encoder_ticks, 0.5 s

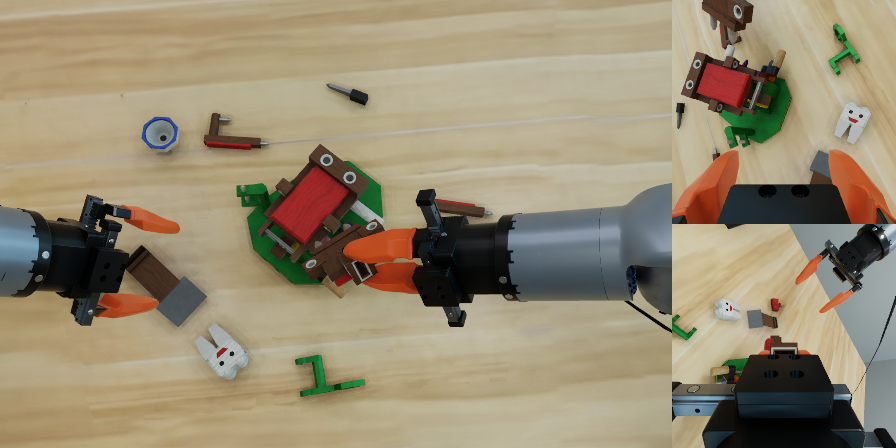R joints 39 91 -60 7 34 -84, 257 -30 253, 16 84 -52, 58 35 74, 26. L joints -25 95 -82 56 -26 88, 278 157 221, 9 -54 -84, -87 37 -33, 65. Camera 138 1 756, 30 -2 -95, -8 -100 0
2488,3089,1371,2126,2429,1090,26,1769,3128,1114,2689,1747,3049,65

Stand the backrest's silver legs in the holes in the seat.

2487,3096,1363,2099,2369,1248,11,1769,3128,1115,2689,1748,3050,66
